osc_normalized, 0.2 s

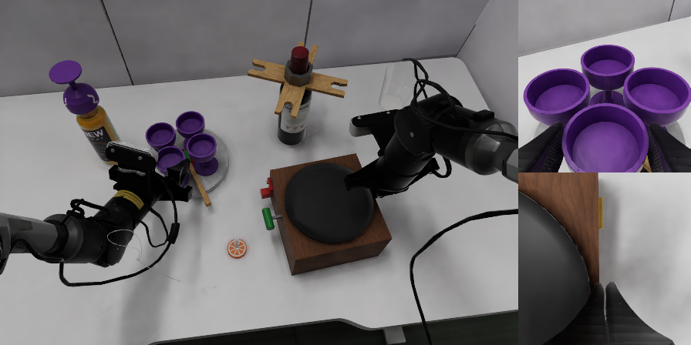R 311 -234 104, 12 1 -99, 12 -99 0, 0. L 416 125 88, 83 -36 -43, -40 -92 0, 55. Camera 17 1 694, 51 -5 -86, -10 -99 0

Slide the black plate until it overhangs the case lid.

[-0.005, 0.054, 0.000, 0.000, 0.000, 0.000, 1.00, 0.000, 0.000, 0.000, 0.003, -0.002, -0.002, 0.09]
